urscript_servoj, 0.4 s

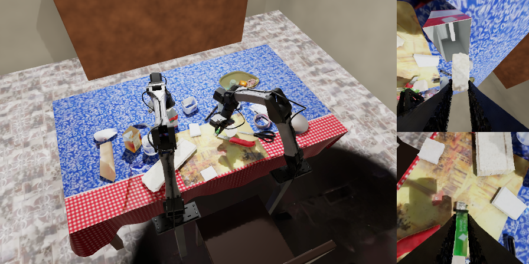R joints 26 122 97 -64 -31 -92, 329 -50 83, -22 47 -85, 89 46 2, 21. L joints -12 134 138 -69 19 -108, 523 142 186, 32 -41 -85, 95 9 31, 28. Camera -420 383 1233, 55 -23 -80, -39 -92 0
servoj([0.4526, 2.1373, 1.6910, -1.1161, -0.5482, -1.6017]) # right
rq_move(199) # right
servoj([-0.2144, 2.3424, 2.4163, -1.1960, 0.3372, -1.8909]) # left
rq_move(179) # left

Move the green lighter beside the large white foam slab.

servoj([0.4887, 2.1539, 1.6568, -1.0570, -0.5667, -1.6000]) # right
rq_move(212) # right
rq_move(189) # left
